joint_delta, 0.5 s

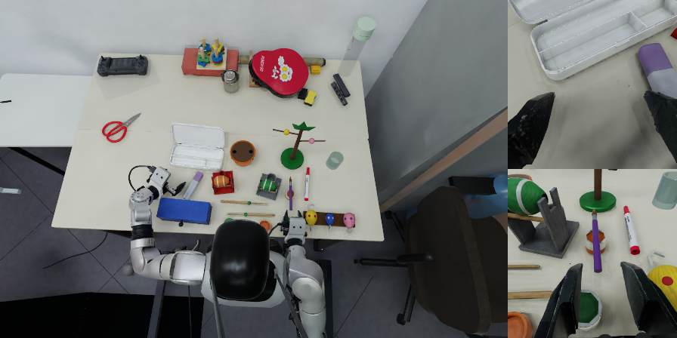R joints 43 -14 22 -53 3 21 -14, 197 -139 57, 93 2 -37, 2 -100 -1, 36. L joints -5 54 13 9 -21 24 -51, 312 299 36, 71 -40 -58, -53 -84 -7, 83. Camera -5 -18 1004, 35 2 -94, 6 -100 0

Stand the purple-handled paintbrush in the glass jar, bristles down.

R400529490573504533498499
